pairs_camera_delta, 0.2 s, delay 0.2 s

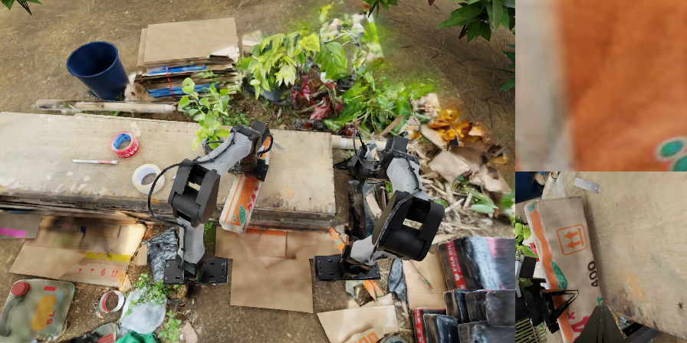R 272 -18 911, -72 -9 69, 48 65 59, 0. L -31 19 974, 0 48 88, 96 25 -14, 84. Camera 951, -1 -47 -88

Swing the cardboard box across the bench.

R: position x=+0 y=+0 z=+0 rotation rx=+0.1 ry=+0.0 rz=+0.0 | L: position x=+2 y=-5 z=+1 rotation rx=+0.3 ry=-7.6 rz=-13.3 grip=-11
